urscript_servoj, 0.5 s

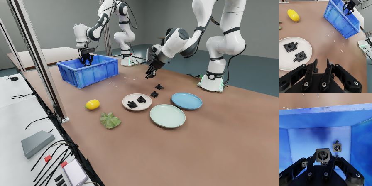R joints 49 21 -43 -121 20 133 -100, 562 -452 134, -1 1 -100, 100 6 -1, 54. L joints -26 5 -3 -137 -65 142 71, 443 191 167, -1 -63 -78, -72 -54 44, 40. Camera 1082 696 479, -64 -59 -49, -67 74 0
servoj([0.8486, 0.3638, -0.7455, -2.1102, 0.3531, 2.3210, -1.7371]) # right
rq_move(100) # right
servoj([-0.4511, 0.0955, -0.0454, -2.3924, -1.1382, 2.4863, 1.2461]) # left
rq_move(139) # left

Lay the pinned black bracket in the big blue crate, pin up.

servoj([0.7814, 0.4901, -0.6609, -2.1241, 0.4722, 2.4454, -1.8290]) # right
rq_move(216) # right
servoj([-0.5278, 0.0550, -0.0490, -2.4608, -0.5908, 2.6214, 0.9149]) # left
rq_move(140) # left
